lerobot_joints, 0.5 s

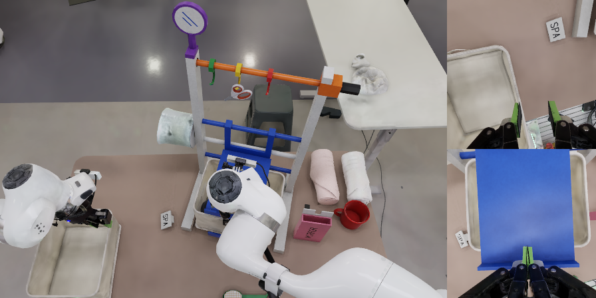R joints 50 -8 -2 -110 -19 110 69, 427 -43 292, 33 -9 -94, -25 -97 0, 0. L joints -41 -43 33 -140 9 110 -10, 387 356 243, 6 -25 -97, -9 -97 24, 40. Camera 3 -10 1233, 55 0 -84, -1 -100 0
{"right_j1.pos": 49.5, "right_j2.pos": -7.8, "right_j3.pos": -2.3, "right_j4.pos": -110.4, "right_j5.pos": -19.4, "right_j6.pos": 110.3, "right_j7.pos": 69.3, "right_grip.pos": 0, "left_j1.pos": -40.5, "left_j2.pos": -42.8, "left_j3.pos": 33.2, "left_j4.pos": -140.1, "left_j5.pos": 9.3, "left_j6.pos": 109.5, "left_j7.pos": -10.3, "left_grip.pos": 46}

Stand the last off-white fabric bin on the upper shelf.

{"right_j1.pos": 49.5, "right_j2.pos": -7.8, "right_j3.pos": -2.3, "right_j4.pos": -110.4, "right_j5.pos": -19.4, "right_j6.pos": 110.3, "right_j7.pos": 69.3, "right_grip.pos": 0, "left_j1.pos": -36.3, "left_j2.pos": -42.9, "left_j3.pos": 27.2, "left_j4.pos": -143.0, "left_j5.pos": 13.6, "left_j6.pos": 106.5, "left_j7.pos": -15.9, "left_grip.pos": 46}
